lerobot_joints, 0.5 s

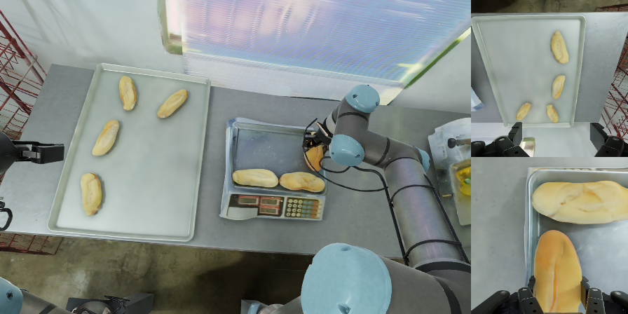R joints 74 -74 101 -117 -90 -17, 582 -329 144, 0 0 -100, -2 100 0, 56. L joints 71 -127 112 -103 -81 -16, 376 362 432, 49 0 -87, 1 100 1, 88. Camera 165 26 972, 40 -9 -91, 6 -99 13
{"right_j1.pos": 74.5, "right_j2.pos": -74.0, "right_j3.pos": 100.9, "right_j4.pos": -117.0, "right_j5.pos": -89.9, "right_j6.pos": -16.6, "right_grip.pos": 64, "left_j1.pos": 71.4, "left_j2.pos": -126.6, "left_j3.pos": 112.0, "left_j4.pos": -103.3, "left_j5.pos": -81.0, "left_j6.pos": -15.5, "left_grip.pos": 100}

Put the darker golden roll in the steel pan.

{"right_j1.pos": 74.5, "right_j2.pos": -73.6, "right_j3.pos": 101.5, "right_j4.pos": -118.1, "right_j5.pos": -90.0, "right_j6.pos": -16.6, "right_grip.pos": 64, "left_j1.pos": 71.4, "left_j2.pos": -126.6, "left_j3.pos": 112.0, "left_j4.pos": -103.3, "left_j5.pos": -81.0, "left_j6.pos": -15.5, "left_grip.pos": 100}
